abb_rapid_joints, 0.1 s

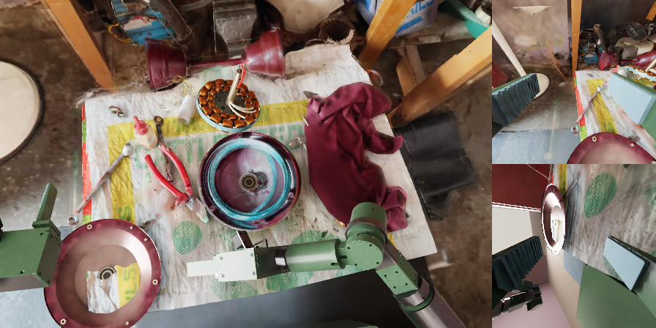R joints 116 -92 -126 -89 53 73 37, 331 108 82, 5 80 -60, 8 -60 -80, 75. L joints -70 -86 107 -142 20 56 -17, 464 395 189, 93 -1 -38, 0 -100 2, 86. Camera 287 72 743, 34 -7 -94, -11 -99 4
T_ROB_R: MoveAbsJ [116.4,-91.5,-125.7,-88.6,53.3,73.2,36.9], vmax, fine, tool0;
T_ROB_R: g_MoveTo 75.3;
T_ROB_L: MoveAbsJ [-69.6,-86.0,107.3,-142.5,20.0,55.9,-16.9], vmax, fine, tool0;
T_ROB_L: g_MoveTo 86.0;

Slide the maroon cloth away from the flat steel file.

T_ROB_R: MoveAbsJ [119.9,-84.4,-124.0,-94.9,51.3,85.0,36.6], vmax, fine, tool0;
T_ROB_R: g_MoveTo 75.8;
